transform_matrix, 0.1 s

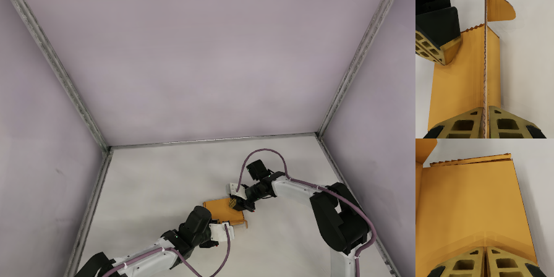R 349 -34 56, -3 72 -69, 100 0 -5, 0. L 263 29 78, 45 -58 -69, -87 -8 -49, 1. Camera -41 63 884, 68 -2 -73, -7 -100 -3
right matrix: 0.033 0.999 -0.031 0.349 0.689 0.000 0.724 -0.034 0.724 -0.046 -0.689 0.056; gripper: 0.000
left matrix: -0.228 -0.866 0.445 0.263 -0.814 -0.081 -0.576 0.029 0.535 -0.494 -0.686 0.078; gripper: 0.001

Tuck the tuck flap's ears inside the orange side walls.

right matrix: 0.023 1.000 -0.011 0.350 0.686 -0.008 0.728 -0.033 0.727 -0.024 -0.686 0.060
left matrix: -0.230 -0.866 0.444 0.264 -0.811 -0.081 -0.579 0.027 0.537 -0.494 -0.684 0.078; gripper: 0.000
